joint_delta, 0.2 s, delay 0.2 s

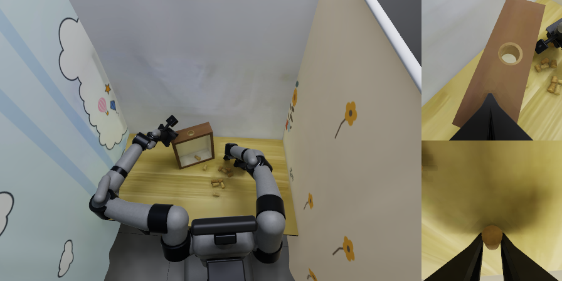R joints -69 1 -109 -41 48 54 -41, 453 -184 18, -15 -31 -94, 89 -45 1, 20. L joints -57 65 -49 -103 54 31 -34, 531 188 281, 44 -57 -70, -81 -59 -2, 0. Camera -145 33 1277, 54 -2 -84, -6 -100 -2

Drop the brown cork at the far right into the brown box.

R419539509392542498516495 L501499494499501511496500
